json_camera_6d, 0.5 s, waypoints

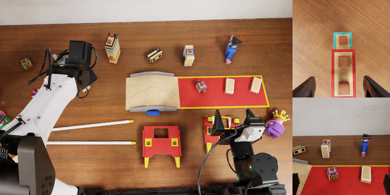R 266 49 638, -3 -88 47, 100 -2 2, 93. L -243 -62 745, -32 -4 95, 78 -58 23, 54. Camera 793, 0 -36 -93
{"right": {"position": [0.266, 0.049, 0.638], "rotation": [0.009, -0.466, -0.885, 1.000, -0.019, 0.021], "gripper": 0.093}, "left": {"position": [-0.243, -0.062, 0.745], "rotation": [-0.544, -0.810, -0.218, 0.777, -0.585, 0.233], "gripper": 0.054}}

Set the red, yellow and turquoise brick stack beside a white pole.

{"right": {"position": [0.266, 0.049, 0.638], "rotation": [0.009, -0.466, -0.885, 1.000, -0.019, 0.021], "gripper": 0.093}, "left": {"position": [-0.250, -0.067, 0.779], "rotation": [-0.537, -0.815, -0.220, 0.781, -0.578, 0.236], "gripper": 0.055}}
